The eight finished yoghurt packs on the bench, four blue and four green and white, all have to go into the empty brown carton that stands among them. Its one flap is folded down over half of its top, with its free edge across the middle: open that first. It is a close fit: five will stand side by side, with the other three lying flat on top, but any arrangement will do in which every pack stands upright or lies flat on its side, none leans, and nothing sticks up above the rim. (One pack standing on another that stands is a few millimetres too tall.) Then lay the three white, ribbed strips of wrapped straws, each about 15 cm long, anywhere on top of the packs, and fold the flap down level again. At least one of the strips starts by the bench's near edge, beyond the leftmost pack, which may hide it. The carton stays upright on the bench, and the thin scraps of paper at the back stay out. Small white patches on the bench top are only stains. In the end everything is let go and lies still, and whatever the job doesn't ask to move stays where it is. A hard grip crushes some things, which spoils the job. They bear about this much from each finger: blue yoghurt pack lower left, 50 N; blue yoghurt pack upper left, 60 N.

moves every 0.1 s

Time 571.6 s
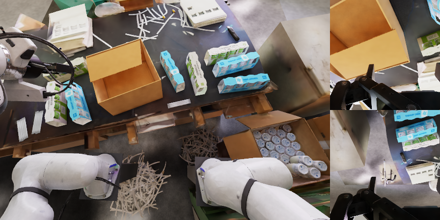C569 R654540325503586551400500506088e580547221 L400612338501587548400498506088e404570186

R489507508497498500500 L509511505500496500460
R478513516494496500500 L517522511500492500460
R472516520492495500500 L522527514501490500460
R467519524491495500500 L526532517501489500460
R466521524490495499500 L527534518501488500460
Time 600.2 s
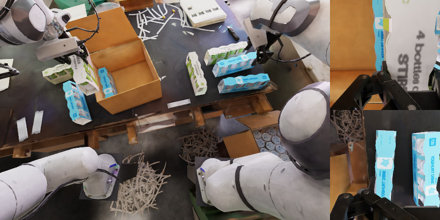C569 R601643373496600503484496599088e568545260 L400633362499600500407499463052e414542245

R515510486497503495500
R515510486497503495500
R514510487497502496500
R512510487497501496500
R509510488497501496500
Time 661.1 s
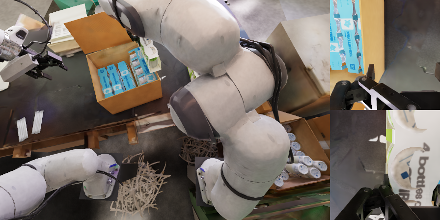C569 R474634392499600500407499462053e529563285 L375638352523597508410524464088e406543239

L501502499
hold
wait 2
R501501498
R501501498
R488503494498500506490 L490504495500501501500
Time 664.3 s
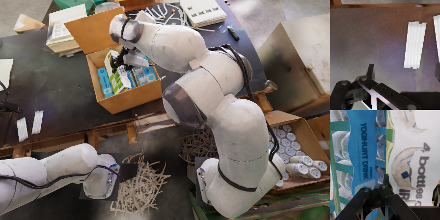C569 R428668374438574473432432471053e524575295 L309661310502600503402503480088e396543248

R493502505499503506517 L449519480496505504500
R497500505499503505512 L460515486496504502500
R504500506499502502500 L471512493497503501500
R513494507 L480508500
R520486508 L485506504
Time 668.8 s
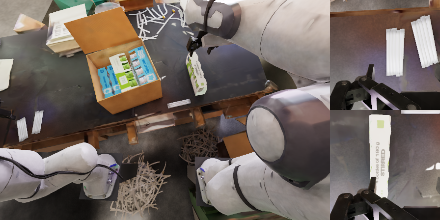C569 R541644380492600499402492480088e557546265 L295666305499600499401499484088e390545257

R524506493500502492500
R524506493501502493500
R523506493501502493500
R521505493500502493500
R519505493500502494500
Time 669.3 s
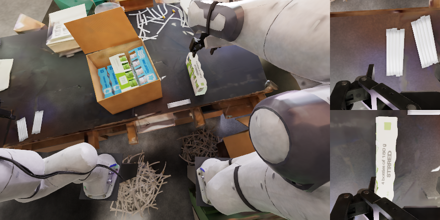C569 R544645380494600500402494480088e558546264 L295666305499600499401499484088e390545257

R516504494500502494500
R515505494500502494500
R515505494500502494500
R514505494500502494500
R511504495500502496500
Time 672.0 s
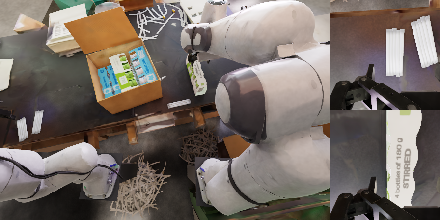C569 R548673388502600501401503483088e549553281 L295666305499600499401499484088e390545257

R496553511499498504500
R496553508499498504500
R497549506499498504500
R498545504498499504500
R498535504499499504500
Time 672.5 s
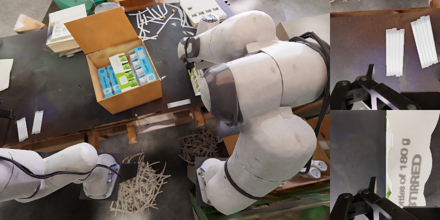C569 R547690389503600501402503482088e545559289 L295666305499600499401499484088e390545257

R498526504499499505500
R497516504499499505500
R497510504499499505500
R497507504499499505460
R497506504499499505460
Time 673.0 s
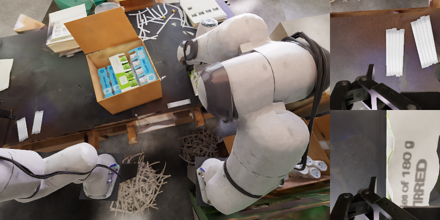C569 R547693389503600501402504482079e544561291 L295666305499600499401499484088e390545257

R497506504499499505460
R497507504499499505460
R498507504499499504460
R497507504499499503460
R497503504499499502460
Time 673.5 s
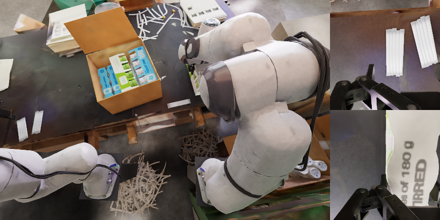C569 R547693389501600500402501482060e545561291 L295666305499600499401499484088e390545257

R497500504
R497485504
R497470504
R497460504
R497446504
R499435502
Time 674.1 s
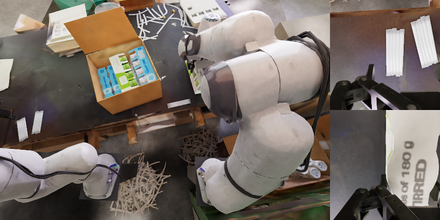C569 R546688391499600499402499482060e546560289 L295666305499600499401499484088e390545257

R502429500
R504438498
R500439498
R495441499
R491438500
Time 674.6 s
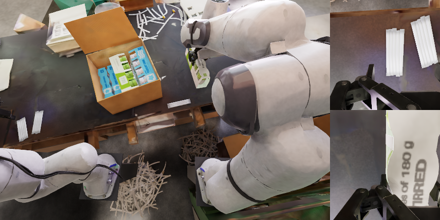C569 R545671391497600499402497480060e549555283 L295666305499600499401499484088e390545257

R492446501
R485449503501499497490 L500503502500500500483
R480451505501498497490 L499506503500500500483
R478455506501497497490 L499507504500500500484
R472456509501497497490 L497519510
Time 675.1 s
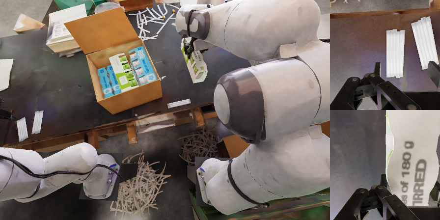C569 R537659393497600499403497477060e549553280 L295667304499600498401499484071e389545259

R468457510501497497490 L495530517
R464458511500496497490 L493540524
R462459513500496497490 L493548527
R462461516501496496490 L492551526
R462463518501497496490 L491551523
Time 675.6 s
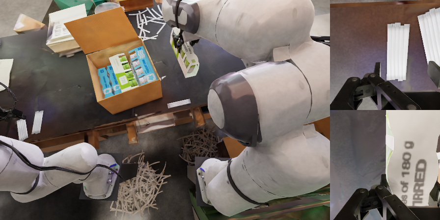C569 R524650395496600499405495470060e546553280 L295679310499600498402499482071e385549269

R462465517501497496490 L491551517
R461466516501497496490 L492550512
R460466515501496496490 L493549508502502501500
R458468511501497496490 L494545505503502501500
R456470508501498496490 L495541504503501501500
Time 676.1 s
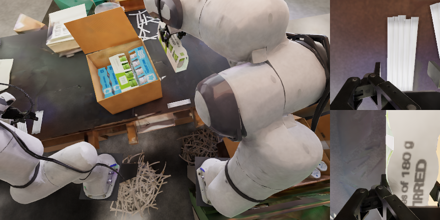C569 R506642398496600499407496463060e541557284 L293699313499600497401499483071e377557283

R456471506501499496490 L496537504503501501500
R456474501501500496490 L496527504503501501500
R456476498501501496490 L496518504503501501500
R457478496501501497490 L497511504503501501500
R471481498502502497490 L497506503503501501500
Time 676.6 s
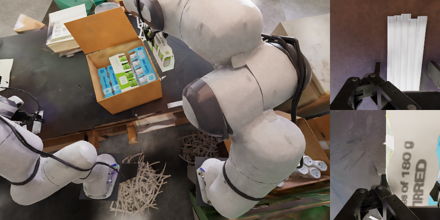C569 R490638396496600498408496461060e535560286 L293708314499600497401499483071e372562287

R475482497502502497490 L498504503503502501500
R480483497502502497490 L498504503503502501500
R481483496502502497490 L498505503503501501500
R481483495502502497490 L498506503503501501500
R484484496502502497490 L498506503503501501500
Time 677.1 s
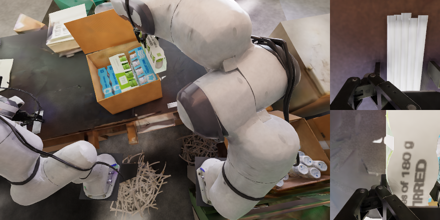C569 R479638393496600498408496461060e532561285 L293709314499600497401499483071e372563288

R487484497502502496490 L498505502503501501500
R490484499502502496490 L498504502503501501500
R493484501502502496490 L499505502
R494484501502503496490 L499505502
R494484501502503497490 L499504502
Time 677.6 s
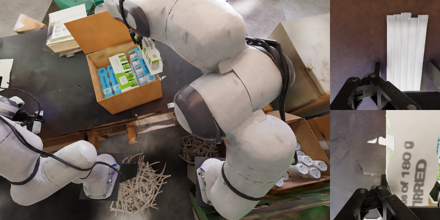C569 R475638392496600498408496461060e531562285 L293709314499600497401499483071e371563288

R493484500502502497490 L499504502
R495484501502502497490 L499504502
R497483501502502497490 L499504501
R499483502502502496490 L500504501
R500484503502502496490 L501504500
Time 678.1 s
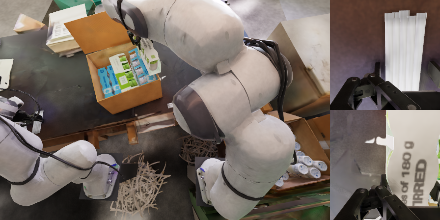C569 R474638391496600498408496461060e530562285 L292709314499600499401499484072e371563287

R501484503502502496490 L501504500
R501484503502502497490 L501504500
R500486503502502497490 L501504500
R500490502 L501504500
R500496501 L501504500
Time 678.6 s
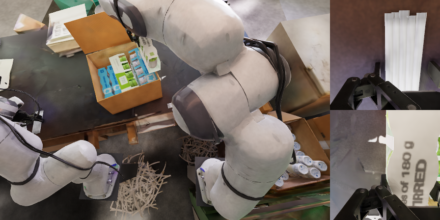C569 R473634391499600499407499462060e530562285 L292709314499600500401499484072e371563287

L501504500
R501503501 L501504500
R502503501 L501504500
R502501501 L501504500
L501504500
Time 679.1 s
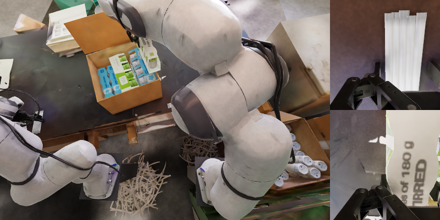C569 R473634392500600499407500463060e530563285 L292709314499600500401499484072e371563287

R501498501 L501504500
L501504500
L501504500
L501504500
L501504500
L501504500
R486501493 L501502500
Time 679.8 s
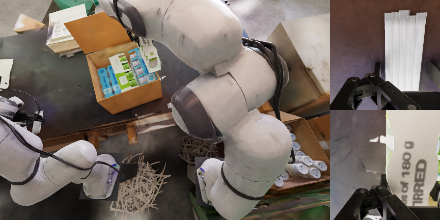C569 R473634392500600500407500463060e529563285 L292709314499600500401499484072e371563287

R472501488 L501500500
R465502486 L501499500
R457503484 L501499500500500500467
R455504484 L501499500500500500467
R455504485 L502498499500500500468
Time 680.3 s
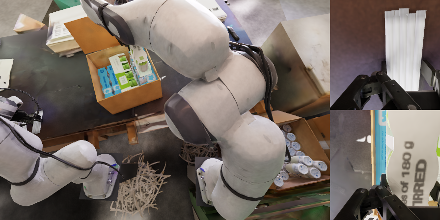C569 R460634386500600500408500462060e525564284 L292708315499600500401499484053e371562287

R454504485 L503500497499500500484
R454504485 L503501496499500500488
R454504485 L504501496499500500488
R454504486 L504493496499500500488
R454504486 L504485496
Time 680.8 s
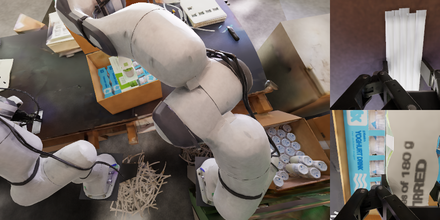C569 R443635379500600501408500462060e518569284 L292708315498600500401499484051e372562287

R454504486 L504478496
R454504487 L505463497
R455504487 L506448497
R455504488 L509437498
R466504492 L512444498
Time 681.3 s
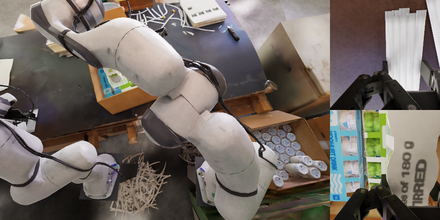C569 R429635372501600501408501462060e511577286 L290701316497600500401497486051e374559284

R467510493 L520445499
R467515494 L526448499499498498490
R465519492498501502490 L531447500499497498490
R470517494498501503490e484543514 L529455499499497498490
R477526497499501503490e491522506 L535458500499497498490
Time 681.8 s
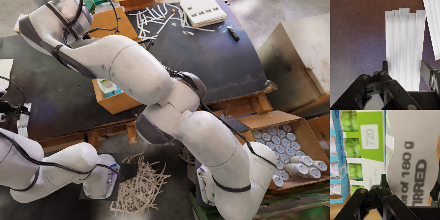C569 R416641368502600501408502461060e503590289 L294684319497600500401497485051e382552275

R486533501499501503490e498504500 L541461501499496498490
R492539502499502503490 L546461504499495498490
R496532500498502502490 L542466502500496499490
R503536499498502502490 L544468503500496499490
R507539499497502502490 L546471503500495499490
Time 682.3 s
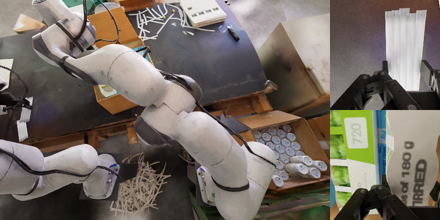C569 R412654369501600502408501461060e502593288 L305675324497600500402497481051e389547267

R510544500498502502490 L550472505499495499490
R512535497497501501490 L543476503499496499490
R519521498497501501490 L545476504499496499490
R525507499497500501490 L545475504499496499490
R530498502497500502490 L549473505499496499490
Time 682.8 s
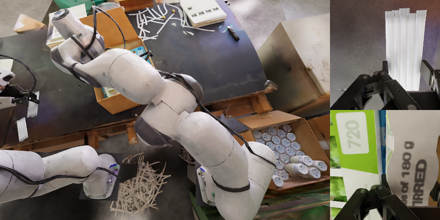C569 R415666371501600502407502463060e502591288 L318669330498600500403498478051e394544260

R528495502497499502490 L541476502500496500490
R526495500497500502490 L541475501500496500490
R523497499497500502490 L542475501499496500490
R521499499497500501490 L547474503499495500490
R519500498497500501490 L539477500499496500490
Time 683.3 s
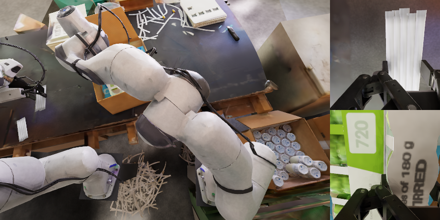C569 R419665372500600503407501463060e505586287 L332664337499600500403499474051e398543253

R513499496494499507490 L539477500499496501490
R507498494492499512490 L539476500499496501490
R501495492489499520490 L543475502498495501490
R495493489487499525490 L546473504498495501490
R494493487486499528490 L547473504498495501490
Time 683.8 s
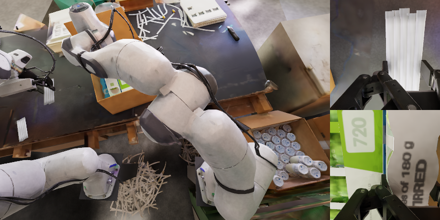C569 R417664373487599497408487462060e508582288 L345659342500600500404500471051e401542249

R494493485486500529490 L546473503499495501490
R494493484486500529490 L544473503499495501490
R494493484487500530490 L543472503499495501490
R494494484487500530490 L544472504499495501490
R495495485487501530490 L544472505499494501490
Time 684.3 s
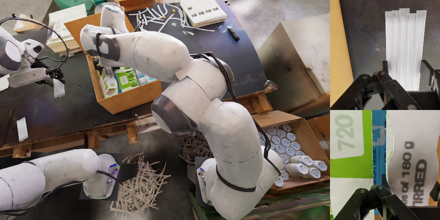C569 R413665371453586481420450466060e517578293 L362652349499600500405499468051e405542246

R496497486489501526490 L539473504499494501490
R496498487490501522490 L533475502499495500490
R495500489493502516490 L521480497499495500490
R494503490495502510490 L511485493499496499490
R494503491497502507490 L505488491500496499490
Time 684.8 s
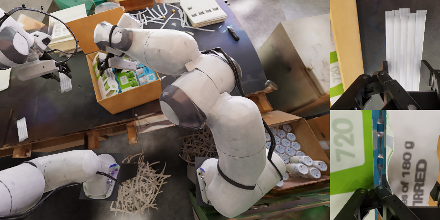C569 R413666369439575474431434471060e522578296 L372648353499600499406498466051e406542245

R495503492498502506490 L504489490500496499490
R495502492498502506490 L503489489499497500490
R495502492497502506490 L503489489499497500490
R495502492497501506514 L502489490
R496501492497501506510 L501492493
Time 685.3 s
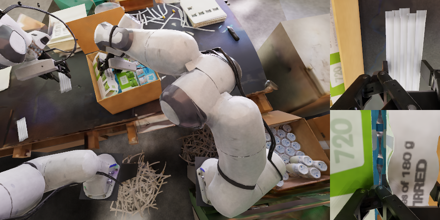C569 R412666369438574474432433472062e522577296 L372646351499600499407499463051e406542243

R496501492498501505510 L500496496
R498502493499500503506 L499500497
R509498498 L498503498
R515490500 L498504499
R520484503 L498503500
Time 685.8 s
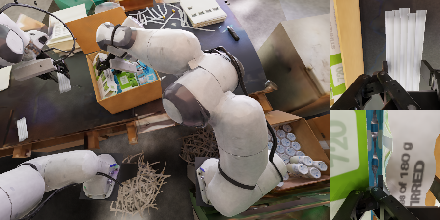C569 R412665368434571474435429472070e524576296 L373645350500600499407499463051e406542241

R523480504 L498502501
R524480505 L498501501
R521484504 L499501502
R519489503 L499501502
R517493502 L499501502
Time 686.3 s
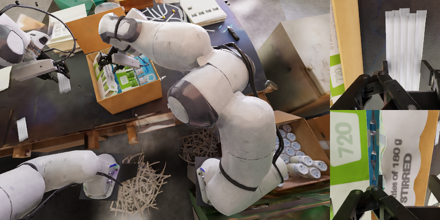C569 R416658370433570475435429473070e527573295 L373645350499600498407498463051e406542241

R515495502 L499501502
R515495503 L499501502
R516496503 L499501502
R517496504
R516498503
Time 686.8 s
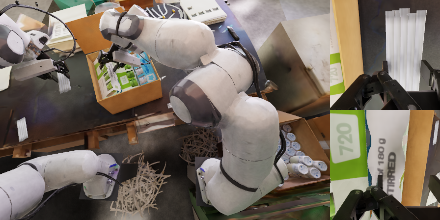C569 R418655371433570475436429473070e528571295 L372645350499600499407498463051e406542241

R514500502499500497500
R512502501499500497500
R511503501499500497500
R511503502499500497500
R510503502
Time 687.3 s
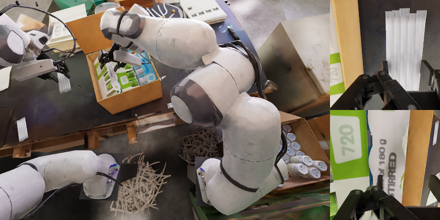C569 R419655371433570474435429473070e529571294 L372645350499600499407498463051e406542241

R510502502
R508501502
R504501501
hold
hold
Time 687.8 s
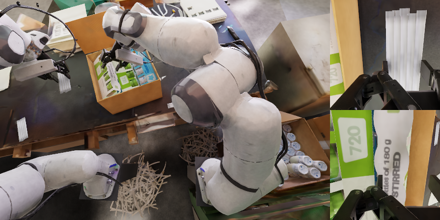C569 R421655371434570474435429473070e529571294 L372645351499600499407498463051e406542241

R500502499
R499502499
hold
hold
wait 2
R500500502
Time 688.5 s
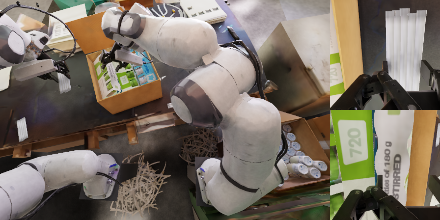C569 R421656371435571474434430473070e529571294 L372645351499600499407498463051e406542241

R500500502
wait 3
R497508499
R496515497
R491519496
R486520495
R482516495
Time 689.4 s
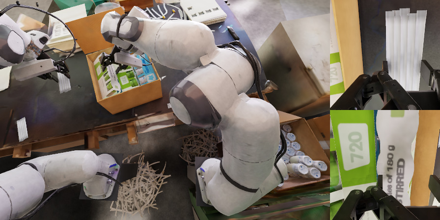C569 R420659369436572474433431473070e528571294 L372645351499600499407498463051e406542241

R480513496
R480510497500500501500
R480509498500501500500
R480512497501500497500
R479515497503500494500
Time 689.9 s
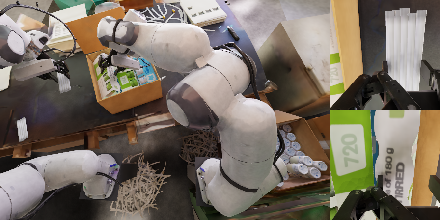C569 R418660368437574475431433473070e526571293 L372645351499600499407498463051e406542241

R479518497504500491500
R479521497504500490500
R481522497504499490500
R483524499503499491500
R485525500503499492500
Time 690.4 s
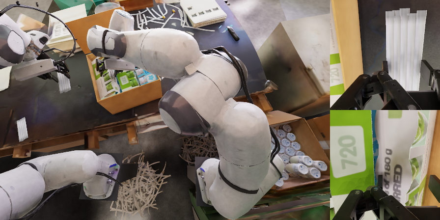C569 R416664367450584481422446468070e521572291 L372645351499600499407498463051e406542241

R486524501502500492500
R487527502502500492500
R488530502502499492500
R489529502501499494500
R489529502500499496500
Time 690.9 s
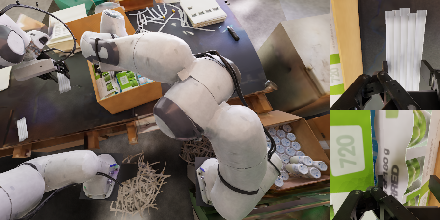C569 R416666367458590485417456467070e518573289 L372645351499600499407498463051e406542241

R491520502
R492512503
R494498504
R496485504
R503473507499499498518
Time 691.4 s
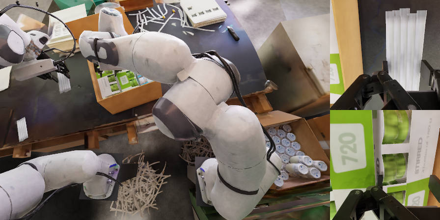C569 R416665368460591486416458466070e518573289 L372645351499600499407498463051e406542241

R508463507499499498518
R522461510500499495518
R535464513501499493505
R541470514502499492500
R542475513502499491500
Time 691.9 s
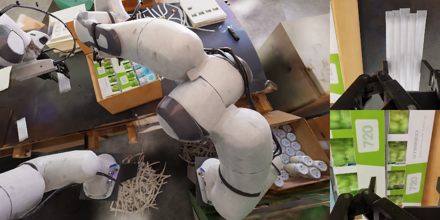C569 R426649373467594489413465465088e521569287 L372645351499600499407498463051e406542241

R531484508500499494500
R531488507500499494500
R534490508500499493500
R540490509501499492500
R544490508501499493500
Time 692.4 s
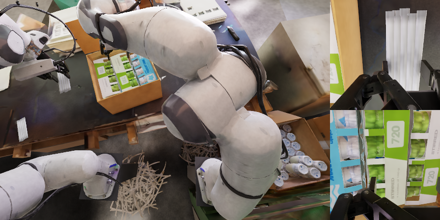C569 R439643378476597493410475464088e524565285 L372645351499600499407498463051e406542241

R545492506500499494500
R542496502500499494500
R536499499499498495500
R530502496499497496500
R524504495499497497500
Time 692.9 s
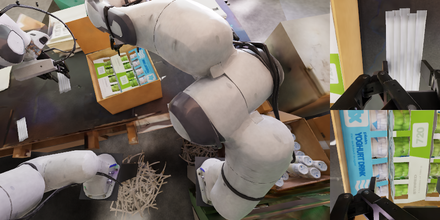C569 R453640382483598496408482466088e528562283 L372645351499600499407498463051e406542241

R521505495499496498500
R518505495499496499500
R516504496499496499500
R515504496499496499500
R513504496499495499500
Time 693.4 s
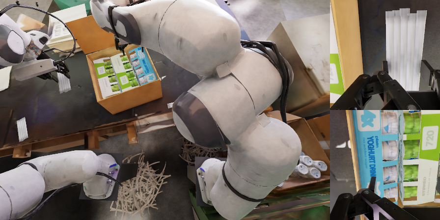C569 R458640382485599496407485467088e530560282 L372645351499600499407498463051e406542241

R512504496499495499500
R511504496499495500500
R509504496499495500500
R507504496499495500500
R505504496499495500500
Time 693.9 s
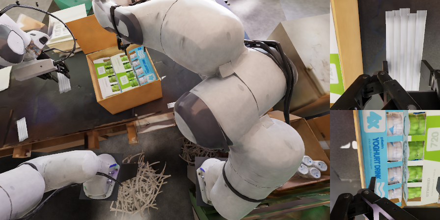C569 R460640382487599496407486467088e531560282 L372645351499600499407498463051e406542241

R504504496499495501500
R503505496498495501500
R503504496498495501500
R502504496498497501500
R500502496
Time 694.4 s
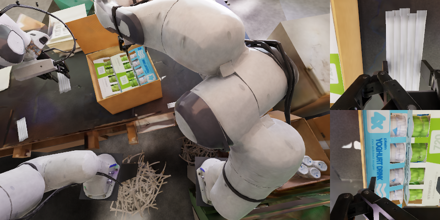C569 R462641382487599496408486464088e531560282 L372645351499600499407498463051e406542241

R498500496
R497499496
R497499497
R498499499
hold
